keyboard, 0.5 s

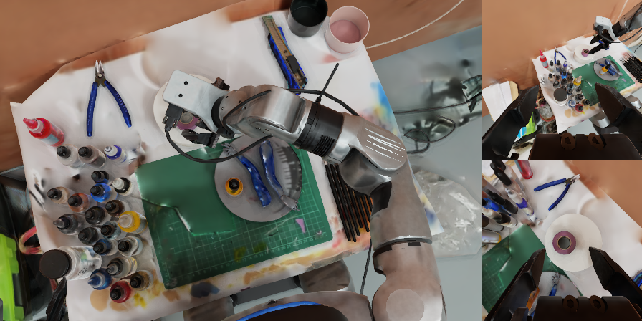R -75 775 201, -52 83 20, 38 1 93, 65. L -257 605 -51, 10 60 79, 99 0 -13, 82. Camera 866, 0 99 16, 100 0 0

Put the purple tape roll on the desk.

R> a10 f18 k1 q2 l1 x2
